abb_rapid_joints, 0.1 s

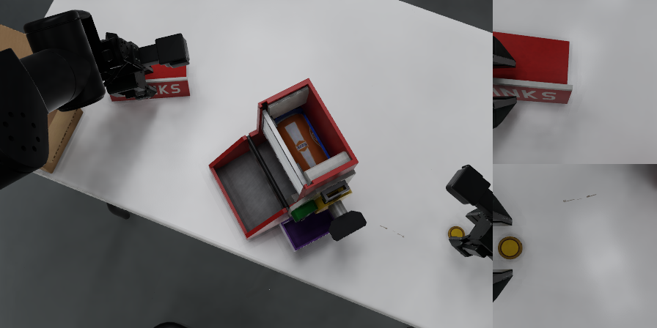R joints -65 -32 94 -60 -27 30 42, 512 -220 53, 5 21 -98, 97 -24 0, 48. L joints 100 143 36 -47 75 5 -24, 523 416 56, 27 -12 -96, -80 -58 -15, 33. Camera 217 66 1075, 23 11 -97, 42 -91 0
T_ROB_R: MoveAbsJ [-64.5,-32.5,93.8,-60.4,-26.7,29.5,42.4], vmax, fine, tool0;
T_ROB_R: g_MoveTo 48.1;
T_ROB_L: MoveAbsJ [99.9,142.9,36.4,-47.1,75.4,5.5,-24.5], vmax, fine, tool0;
T_ROB_L: g_MoveTo 33.3;

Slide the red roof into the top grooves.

T_ROB_R: g_MoveTo 47.4;
T_ROB_L: MoveAbsJ [101.0,143.6,36.6,-45.5,75.4,4.8,-25.0], vmax, fine, tool0;
T_ROB_L: g_MoveTo 18.4;
